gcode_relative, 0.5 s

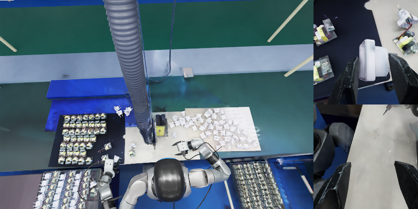R 151 -72 103, -14 79 -59, 99 17 -1, 51. L 113 312 82, 74 -17 -65, -19 -98 3, 33. Camera 67 52 1064, 39 -3 -92, -6 -100 0

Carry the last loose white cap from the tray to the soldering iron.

T1 G91 G1 X0.0 Y0.0 Z0.0 A0.0 B0.0 C0.0 S50.7
T2 G91 G1 X14.8 Y-57.8 Z-3.7 A0.1 B-1.7 C-19.8 S0.0
